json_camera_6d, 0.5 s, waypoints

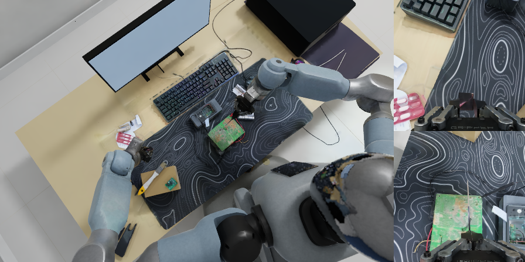R 155 -55 1139, -35 48 80, -69 -72 13, 2. L -210 84 1175, 18 -9 98, 84 54 -10, 20. Camera 1277, 0 -18 -98
{"right": {"position": [0.155, -0.055, 1.139], "rotation": [-0.638, 0.506, -0.580, -0.685, -0.717, 0.129], "gripper": 0.002}, "left": {"position": [-0.210, 0.084, 1.175], "rotation": [0.516, -0.839, -0.172, 0.838, 0.536, -0.105], "gripper": 0.020}}

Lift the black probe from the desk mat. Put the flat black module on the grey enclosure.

{"right": {"position": [0.152, -0.058, 1.136], "rotation": [-0.637, 0.510, -0.578, -0.686, -0.717, 0.125], "gripper": 0.000}, "left": {"position": [-0.102, -0.004, 1.196], "rotation": [0.667, -0.713, -0.216, 0.703, 0.699, -0.133], "gripper": 0.000}}
